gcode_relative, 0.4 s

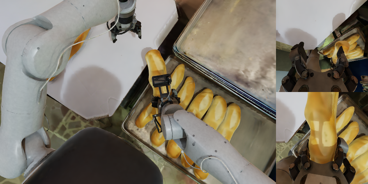R 411 1 121, 43 40 -81, 68 -73 0, 86. L 521 253 194, -10 -7 -99, 62 -79 0, 98. Camera 208 -10 890, 20 13 -97, 56 -83 0

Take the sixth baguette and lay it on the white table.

T1 G91 G1 X20.5 Y92.6 Z0.1 A0.1 B0.3 C-2.8 S80.6
T2 G91 G1 X0.0 Y0.0 Z0.0 A0.0 B0.0 C0.0 S99.3
